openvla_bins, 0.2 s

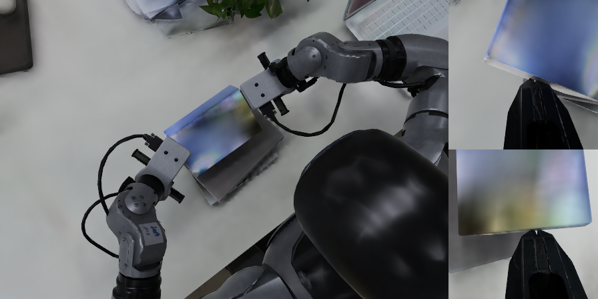R 47 -97 677, -58 31 76, -52 -85 -5, 0. L -95 13 661, 26 -48 84, 82 57 7, 0. Camera 771, 0 -25 -97

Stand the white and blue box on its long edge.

106 121 128 150 109 107 0 111 128 126 148 107 122 0
